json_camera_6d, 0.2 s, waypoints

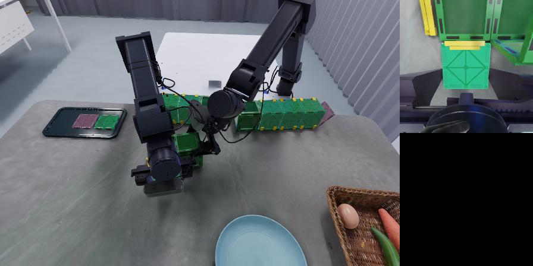R -94 145 606, 0 73 69, 98 -14 15, 74. L -27 31 634, -67 59 44, 19 72 -67, 81. Camera 560, 1 -69 -73
{"right": {"position": [-0.094, 0.145, 0.606], "rotation": [-0.201, -0.675, 0.710, 0.980, -0.136, 0.148], "gripper": 0.074}, "left": {"position": [-0.027, 0.031, 0.634], "rotation": [0.716, 0.366, 0.594, 0.190, 0.717, -0.671], "gripper": 0.081}}

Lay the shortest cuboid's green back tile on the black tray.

{"right": {"position": [-0.094, 0.145, 0.605], "rotation": [-0.201, -0.668, 0.716, 0.980, -0.135, 0.150], "gripper": 0.050}, "left": {"position": [-0.027, 0.031, 0.634], "rotation": [0.716, 0.366, 0.594, 0.189, 0.718, -0.670], "gripper": 0.050}}
